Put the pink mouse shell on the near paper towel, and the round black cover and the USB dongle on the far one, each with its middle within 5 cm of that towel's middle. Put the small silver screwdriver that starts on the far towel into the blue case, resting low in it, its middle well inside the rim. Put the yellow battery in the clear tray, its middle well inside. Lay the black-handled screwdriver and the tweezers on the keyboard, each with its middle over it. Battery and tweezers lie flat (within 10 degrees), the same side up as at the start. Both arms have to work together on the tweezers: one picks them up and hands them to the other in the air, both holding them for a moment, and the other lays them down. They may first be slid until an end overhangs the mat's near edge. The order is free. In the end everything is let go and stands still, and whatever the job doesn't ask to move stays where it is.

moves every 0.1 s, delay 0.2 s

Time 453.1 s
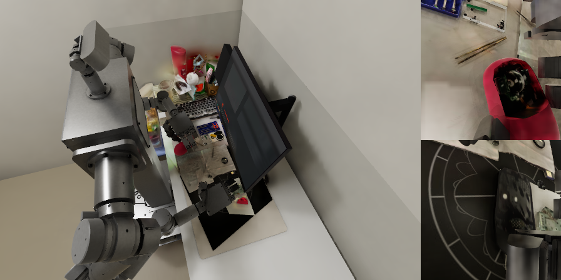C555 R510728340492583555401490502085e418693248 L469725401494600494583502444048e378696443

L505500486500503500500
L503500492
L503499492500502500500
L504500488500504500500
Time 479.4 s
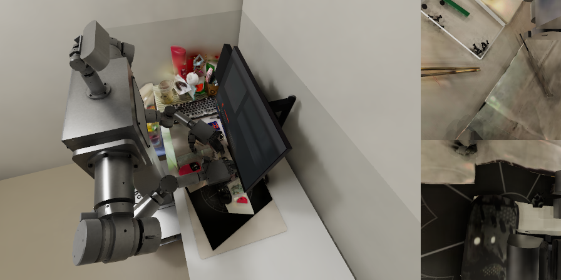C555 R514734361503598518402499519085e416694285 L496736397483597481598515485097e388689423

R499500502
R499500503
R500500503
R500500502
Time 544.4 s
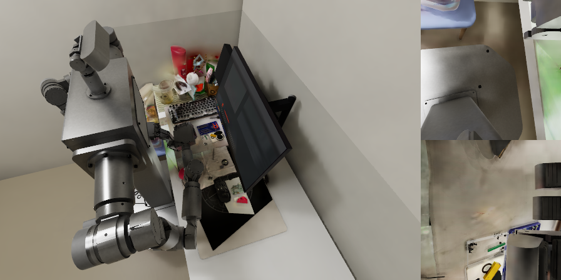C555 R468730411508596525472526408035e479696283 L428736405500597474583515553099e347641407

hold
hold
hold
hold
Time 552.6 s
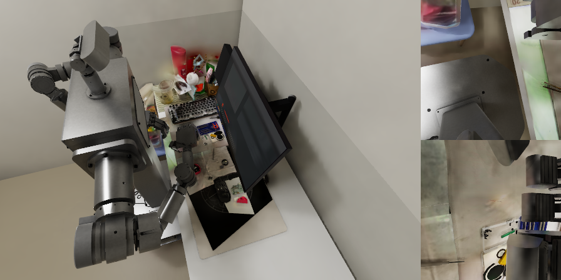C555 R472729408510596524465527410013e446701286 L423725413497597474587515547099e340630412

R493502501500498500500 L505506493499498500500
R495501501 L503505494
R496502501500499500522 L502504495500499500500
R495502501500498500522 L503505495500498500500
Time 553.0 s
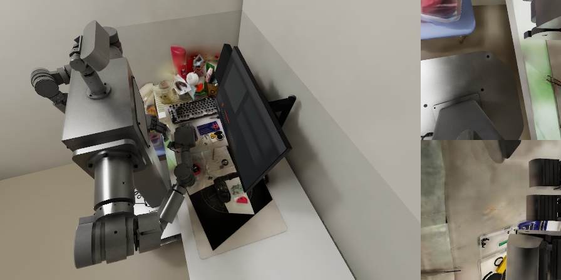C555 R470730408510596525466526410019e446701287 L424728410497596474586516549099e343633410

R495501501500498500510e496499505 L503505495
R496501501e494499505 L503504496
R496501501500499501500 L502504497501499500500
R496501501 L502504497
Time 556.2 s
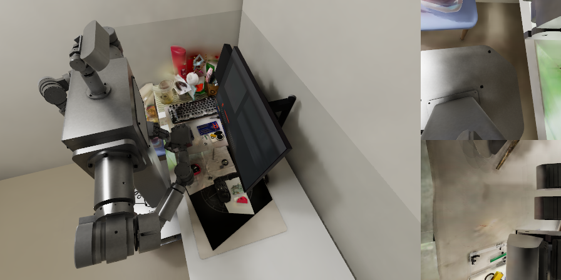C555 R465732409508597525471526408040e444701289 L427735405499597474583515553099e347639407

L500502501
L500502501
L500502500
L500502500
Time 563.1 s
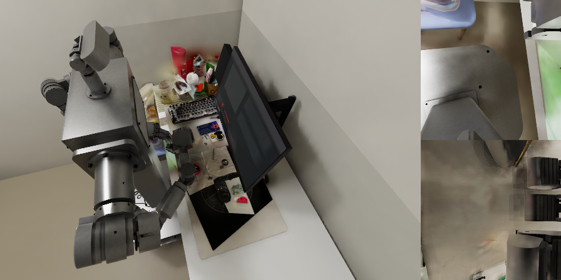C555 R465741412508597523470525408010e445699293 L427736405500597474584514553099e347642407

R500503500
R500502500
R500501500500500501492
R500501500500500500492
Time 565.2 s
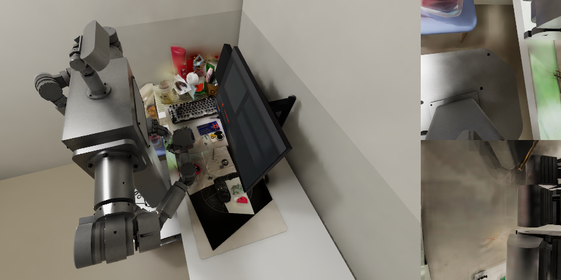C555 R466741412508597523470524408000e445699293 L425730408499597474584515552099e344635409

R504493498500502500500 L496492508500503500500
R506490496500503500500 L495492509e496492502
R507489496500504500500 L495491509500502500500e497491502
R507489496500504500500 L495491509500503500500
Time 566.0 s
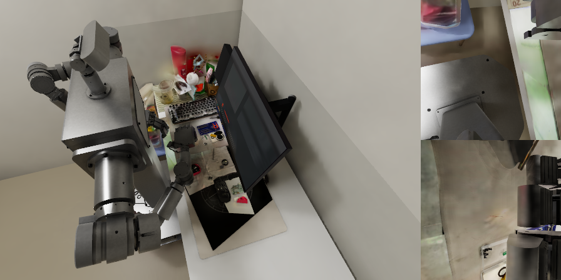C555 R469734410509597522464524410000e442700290 L422724414497597474587515546099e339630413

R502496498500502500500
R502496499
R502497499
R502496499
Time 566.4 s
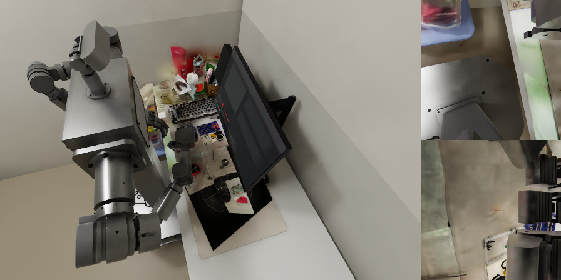C555 R471732409510597521461524411000e440700290 L422723414497597474587515546099e339629413

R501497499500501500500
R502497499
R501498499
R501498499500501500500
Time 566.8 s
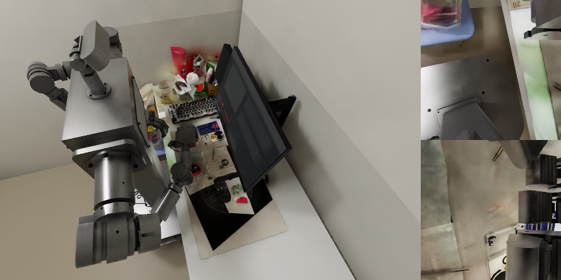C555 R472731408510597521460524411000e439700289 L422723414497597474587515546099e339629413

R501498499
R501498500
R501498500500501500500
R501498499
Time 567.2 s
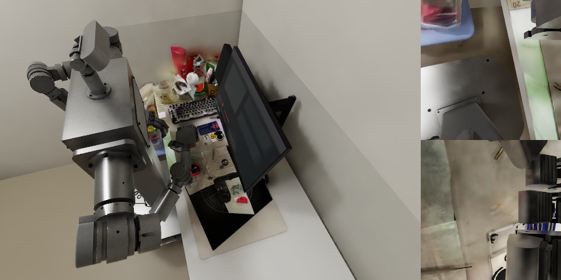C555 R472731408511597521459523412000e438700289 L422723414497597474587515546099e339629413

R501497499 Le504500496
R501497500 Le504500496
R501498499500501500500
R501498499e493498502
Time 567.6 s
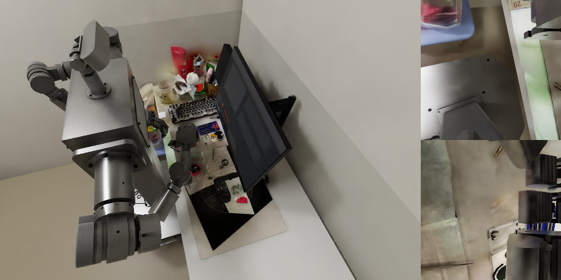C555 R473730407511597521458523412000e438700289 L421723414497596474587515546099e339629413

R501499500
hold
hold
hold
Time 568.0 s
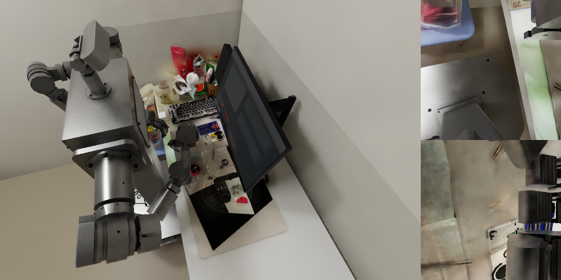C555 R472729407510597521458523412000e436699290 L421723415497597474587515546099e340629412

hold
R500499500500501500527 L505503497
R500500500500501500527 L510506495500501500500
R499500500500500500516 L511507494
L510507494500502500500
L511508494
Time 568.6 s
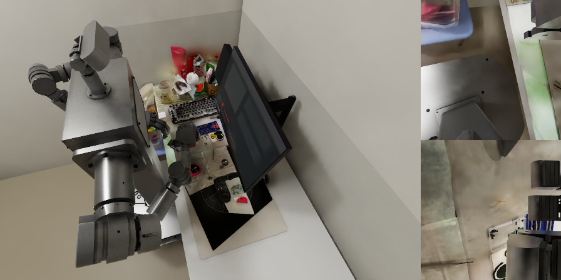C555 R473729407511597521457523413025e436699290 L424725413497597474588515546099e341631411

L508505496
L508505496
L509507495500501500500
L511507495
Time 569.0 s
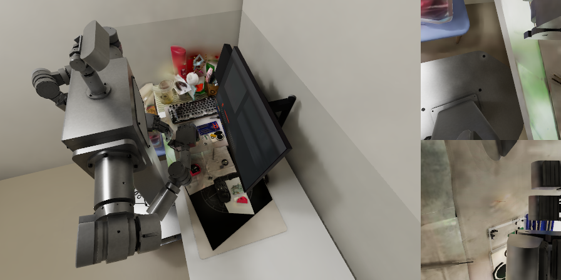C555 R473729407511597521457523413026e436699290 L427728411496596474588515544099e342635410

L511507494500502500500
L511507494
L507505496
L505507497
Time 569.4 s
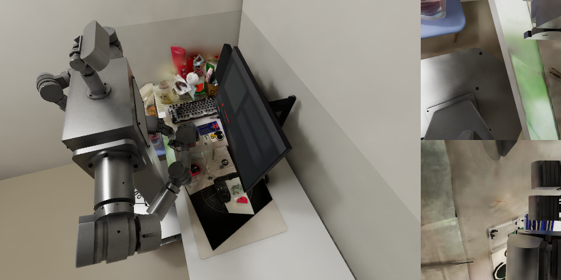C555 R473729407511597521457523413026e436699290 L432731409496597474589515542099e344639410

L506510497
L505509498500501500500
L503508499
L501507500
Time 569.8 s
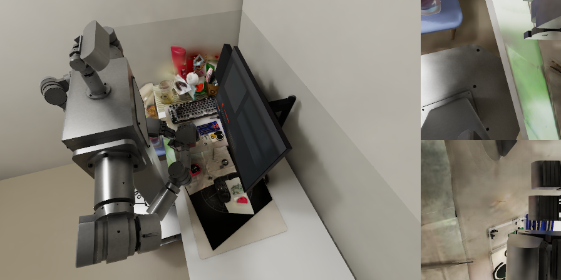C555 R473729407511597521457523413026e436699290 L434734407496596474590515542099e346642409

R500500500500500500481 L496504498500497500500
R500500500500500500481 L492501495500495500500
R500500500500500500507 L491500494500495500500
L492500495500495500500
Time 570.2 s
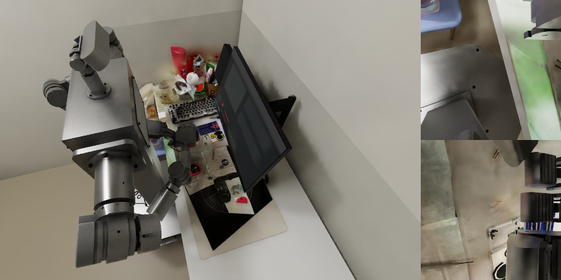C555 R473729407511597521457523413000e436699290 L435736406497597474589515543099e347644408

L493501496500495500500
L494500497500496500500
L494500497500497500500e497498502
L495500497500497500500e496499503
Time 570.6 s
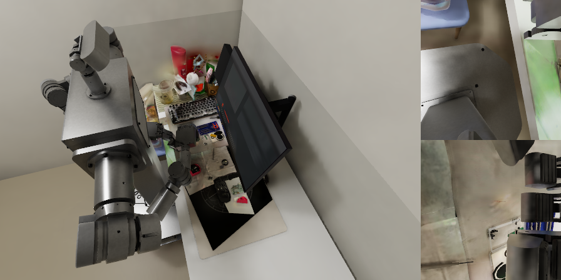C555 R473729407511597521457523413003e436699290 L431736404499597474586514549099e349642406

L495500497499497500500
L497500498
hold
hold
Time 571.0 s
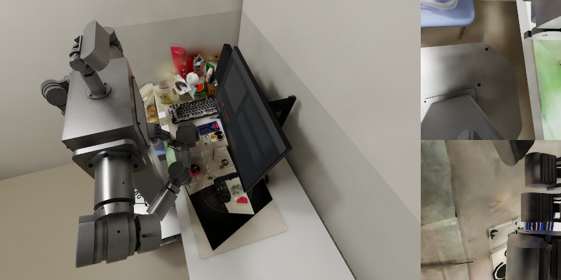C555 R473729407511597521457523413003e436699290 L429736403500597474583514553099e349641406

L500499500
L500497500
L500496500
L500497500
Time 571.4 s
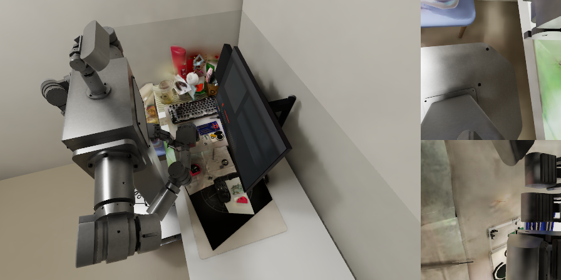C555 R473729407511597521457523413003e436699290 L428736403500597474583515553099e349641406

L500497500
L500497500
L499498501
L499499501
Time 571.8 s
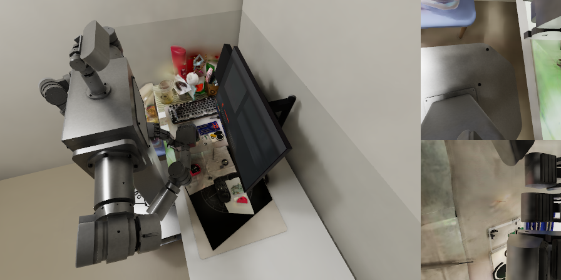C555 R473729407511597521457523413003e436699290 L428735403499597474583515553099e348639406

L499498501
L498498501
L498499500
L499499500
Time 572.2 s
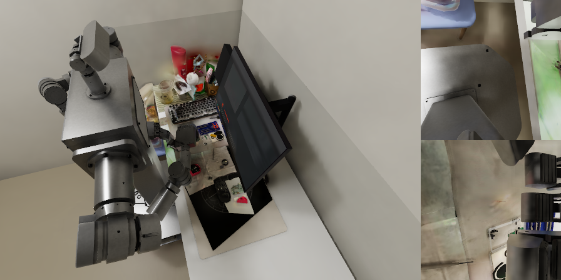C555 R473729407511597521457523413003e436699290 L428734404499597474583515554099e348639406

L499498501
L498498501
L498498501
L499498501
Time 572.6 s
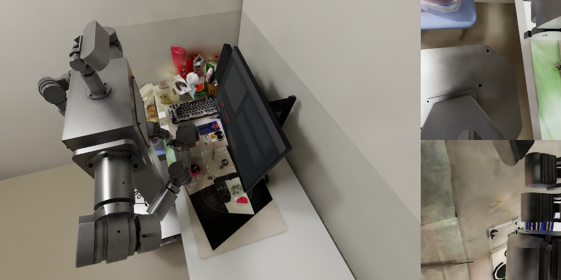C555 R473729407511597521457523413003e436699290 L427733404499597474583515553099e348638406

hold
hold
hold
hold
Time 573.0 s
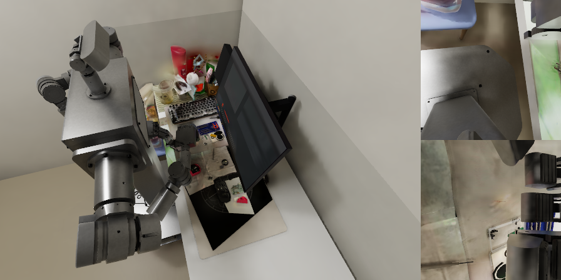C555 R473729407511597521457523413003e436699290 L427733404499597474583515553099e347637406

R498502500500498500518 L500502500
R495503501501497500518 L500504500
R495503501501498500508 L499504501
R494503501500498500500 L500503501
R495503501500497499500 L500503500
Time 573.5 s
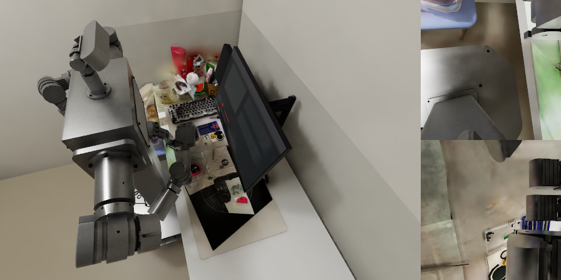C555 R471729408510597522459524412020e437700290 L427733404499597474583515554099e347638406

R496503501 L500503500
R497502501501499500500
R497501500501498500519
R497501500500498501519
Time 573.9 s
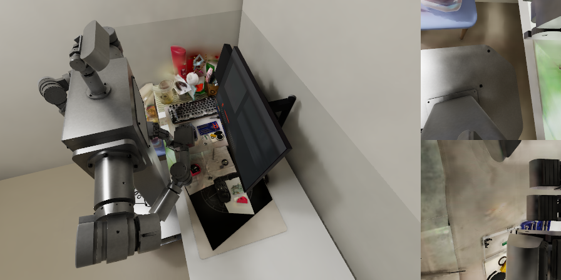C555 R470730408510597523462525411020e438700289 L427735404499597474583515554099e348639406

R498502501500499500508
R498502501
R497501500500499500500
R497501500
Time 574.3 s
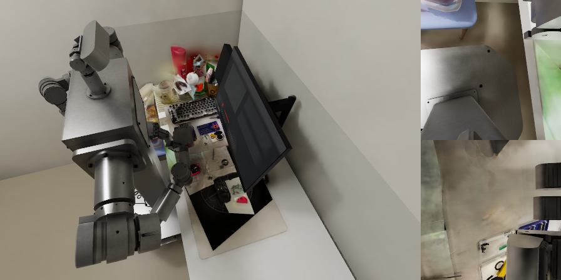C555 R468731409510597524464526410037e440700289 L427735404499597474583515554099e348639406

R498501501500499500500
R498501501500498500500
R498501500
R498501500
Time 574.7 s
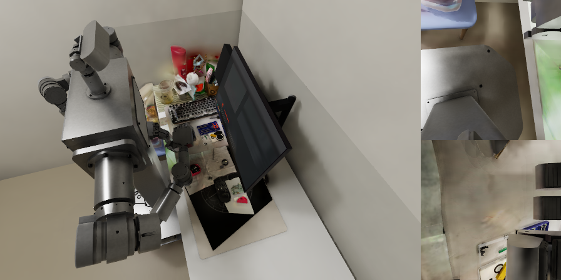C555 R467731409509597524465525410037e440700289 L427735404499597474583515554099e348639406

R498502500501499500500
R498502501
R498501501
R498501500500499500500
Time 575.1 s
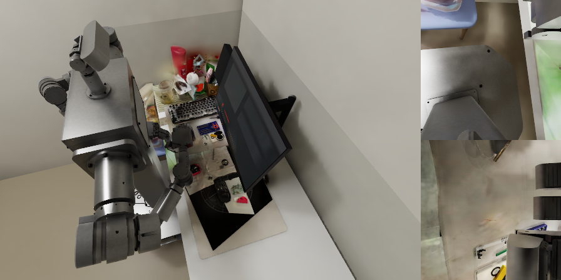C555 R466732409509596525467526409037e441700289 L427735404499597474583515554099e348639406

hold
hold
hold
hold
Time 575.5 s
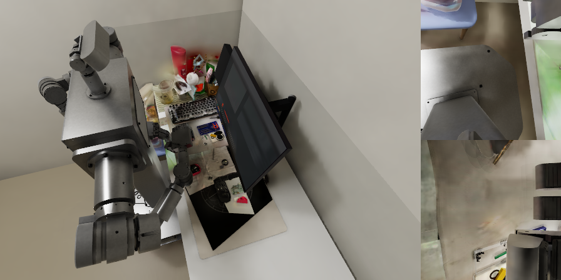C555 R466732409509596525468526409037e441700289 L427735404499597474583515554099e348639406

hold
L500501500
L500502500
L501503500
L500502500
L500502500
L500502500
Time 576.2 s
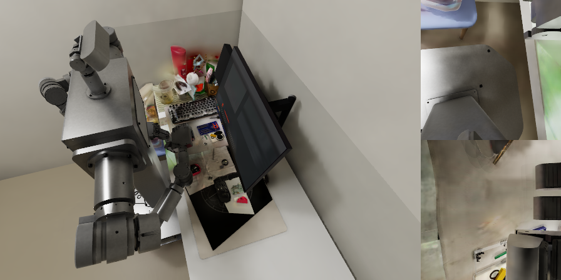C555 R466732409509596525468526409037e441700289 L427735404499597474583515553099e348640406

L500502500
L500503500
L500503500
L500502501
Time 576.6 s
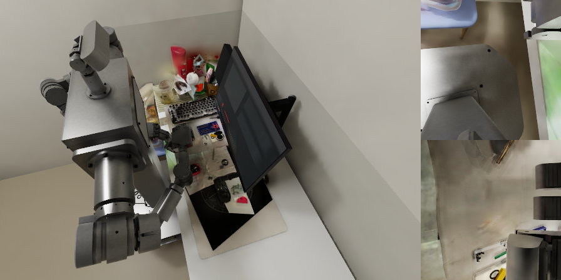C555 R466732409509596525468526409037e441700289 L427736404499597474583515553099e348641406

hold
hold
hold
hold
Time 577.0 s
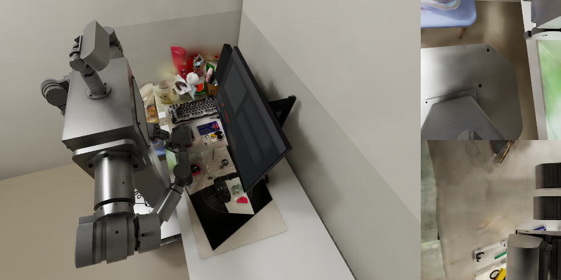C555 R466732409509596525468526409037e441700289 L427736404500596474583514553099e348641407

R499502500500500500494
R499504500500500500494
R499504500
R500503500
R500503500
R499503500
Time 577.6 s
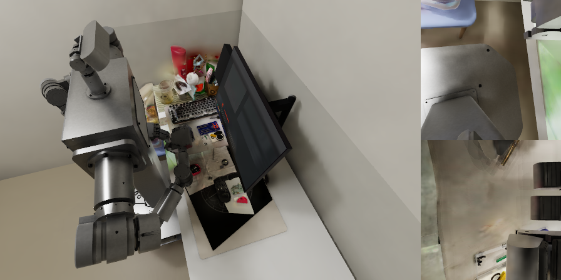C555 R465734409509596525468526409031e441700289 L427736404500596474583514553099e348641407

R499503500499500500500
R499502500
R500502499
R500503499
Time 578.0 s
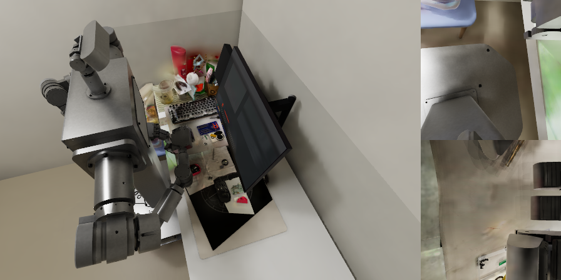C555 R465735409509597524468526409031e441700289 L427736404500596474583514553099e348641407

R499503500
R499502500
R500502500
R500503500
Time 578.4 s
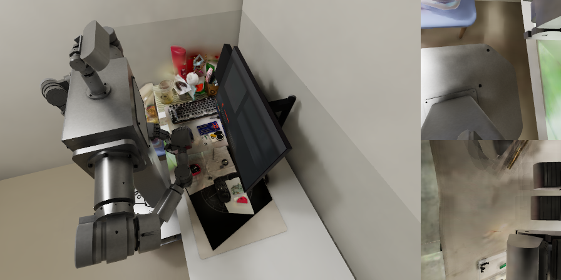C555 R465736409509597524468525409031e441700289 L427736404500596474583514553099e348641407

R499503500499500501500
R499502500
R500502500
hold
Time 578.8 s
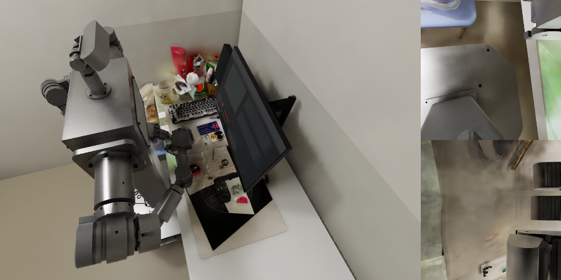C555 R465737408509597523468524408031e442700289 L427736404500596474583514553099e348641407

hold
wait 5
R500502500500500500493
R500503500500500500493
R500503501
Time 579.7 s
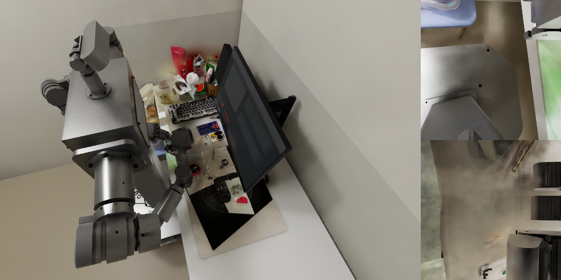C555 R464738408508597523468524408028e442700289 L427736404500596474583514553099e348641407

R500502501
R500502501500500500494
R501502501500500500494
R501502501
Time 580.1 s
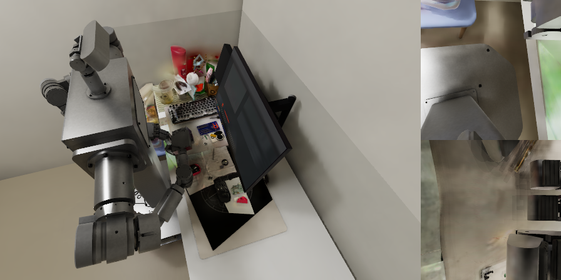C555 R464739409508597523468524408023e442700289 L427736404500596474583514553099e348641407

R500502501
R500503501
hold
hold
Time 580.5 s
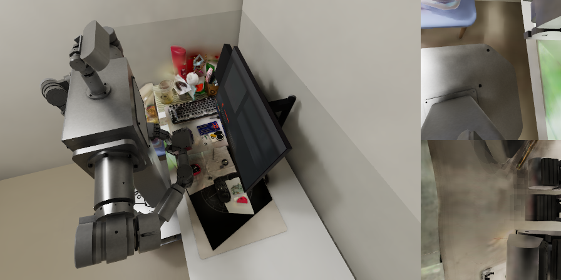C555 R465740409508597523468524408016e442700290 L427736404500596474583514553099e348641407

hold
R500501500500500500490
R500502500500499500490
R500502500500500500507
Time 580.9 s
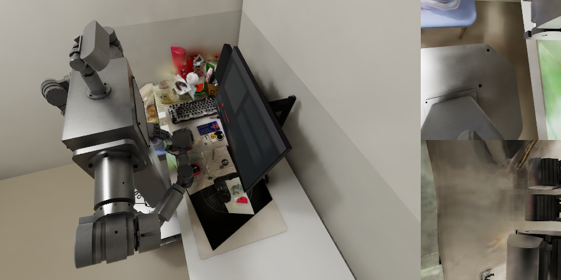C555 R465740409508597523468524408016e442700290 L427736404500596474583514553099e348641407

R500502500500500500505
R500502500
R500502500500500500505
R500501500500500500506
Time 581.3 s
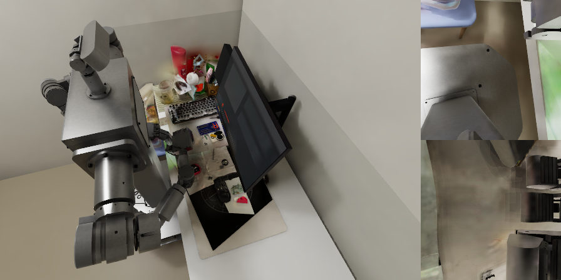C555 R465741410508597523468524408004e443700291 L427736404500596474583514554099e348641407

hold
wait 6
L499496500
L499492500
L498491501
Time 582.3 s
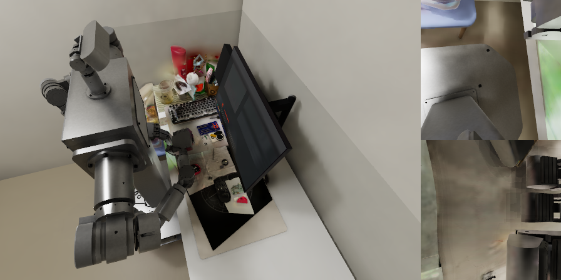C555 R465741410508597523468524408005e443700291 L427736404500596474583515554099e348641407

L498492501
L499494500
R500499500 L498495501
L498495503500501500500
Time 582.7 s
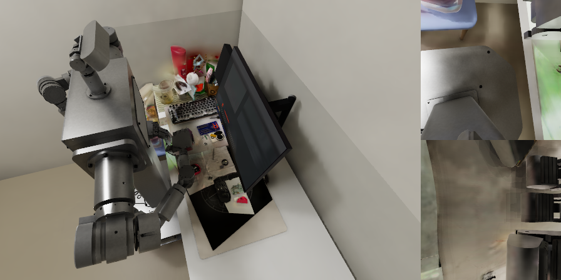C555 R465741410508597523468524408005e443700291 L426734405500597474583515554099e347638407

R500499499 L498496504
L497496503
R500499500 L498496503500501501500
L498497503
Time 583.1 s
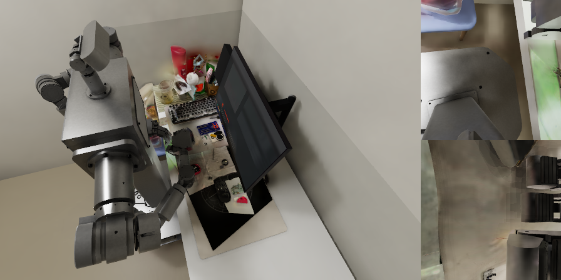C555 R466741409509597523468524408005e443700291 L426731406499597474584515553099e346636407

R500499500 L498498502
R500499500 L499498502500501500500
R500499500 L499498502
R501499500 L499498502
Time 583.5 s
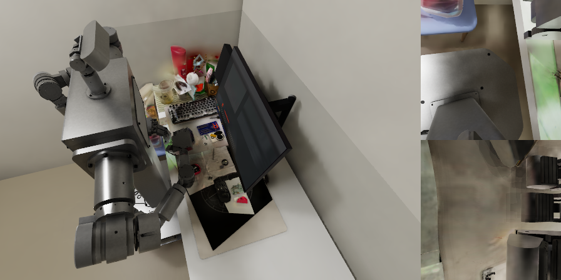C555 R466740409509597523468525408005e443700291 L425730407498597474584515552099e345635408

L499498501
R500499500 L499498501
L499498501500501500500
L499498502
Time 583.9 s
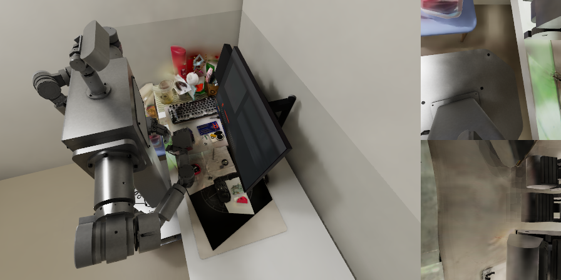C555 R466740409508597523468524408005e443700291 L425729408498597474584515552099e344634409

L499499501
R500498500
R501497500
R501498500
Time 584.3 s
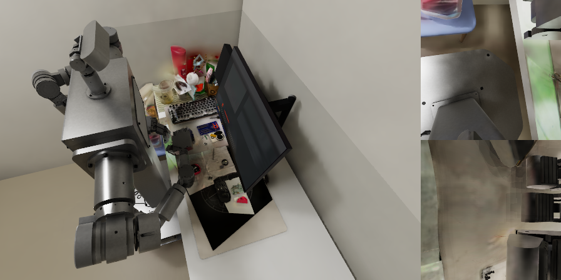C555 R466740409509597523468525408005e443700291 L425729408498597474585515551099e343633409

R500498500
R500497500
R501498500
hold
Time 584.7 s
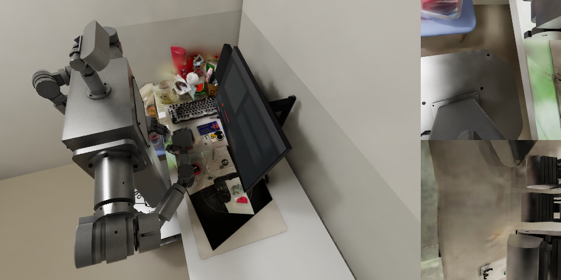C555 R466739409508597523469525408005e443700290 L425729408498597474585515551099e343633409

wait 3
R502498500501502501500 L503497504499501499492
R504496500502504502500 L507495508498501498492
R504495500502504503500 L508494509497502498500
R505495499502504503500 L509494509497502498500
